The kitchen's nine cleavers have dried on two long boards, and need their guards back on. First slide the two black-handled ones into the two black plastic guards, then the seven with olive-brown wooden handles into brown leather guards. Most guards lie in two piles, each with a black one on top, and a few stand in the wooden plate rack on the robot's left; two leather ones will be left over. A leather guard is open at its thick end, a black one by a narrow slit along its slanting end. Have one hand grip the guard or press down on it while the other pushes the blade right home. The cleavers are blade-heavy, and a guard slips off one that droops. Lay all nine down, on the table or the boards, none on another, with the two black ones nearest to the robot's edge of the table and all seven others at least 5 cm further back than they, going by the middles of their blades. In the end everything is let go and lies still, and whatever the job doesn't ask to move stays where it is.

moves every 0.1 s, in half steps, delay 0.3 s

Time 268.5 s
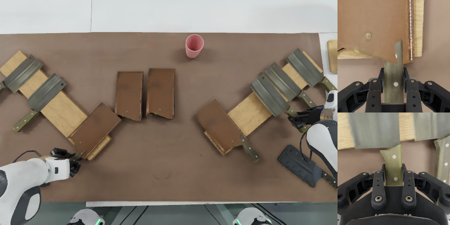C583 R632700270493599512585500553034e609582159 L398707223512599503572494431032e376587116

L494450540468502460490
L491450550468502460490
L485452562470504462490
L479454568472504464490
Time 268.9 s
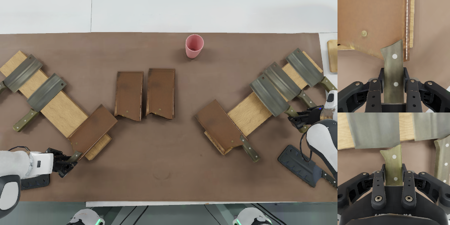C583 R632700270493599512585500553034e609582159 L396701221534593485569465437032e372586123

L473460578476504472490
L469466584482504476490
L467474588488506484490
L467480588496506490490
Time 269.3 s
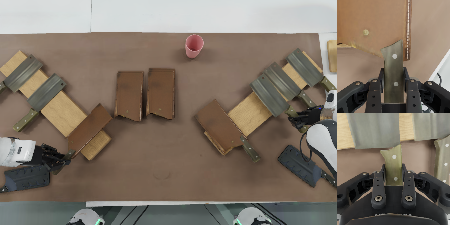C583 R632700270493599512585500553034e609582159 L392696224548583473562446444032e375584136

L471492586508508502490
L475502584518508512490
L485510574526506518490
L489516566530504522490
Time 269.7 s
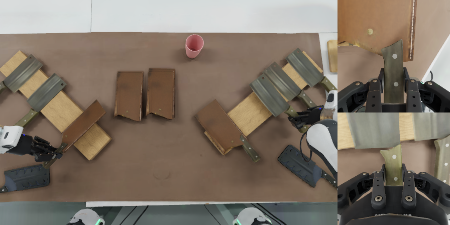C583 R632700270493599512585500553034e609582159 L384695232550580468560441447032e382583151

L495518546532506526490
L506518530532504526490
L514516522534500526490
L518514516534500524490
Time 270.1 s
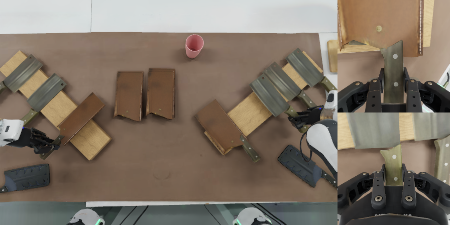C583 R632700270493599512585500553034e609582159 L380699239539589475565454439032e384583152

L518512512532500522490
L516510510528502520490
L514502508520502512490
L512500508518502512490
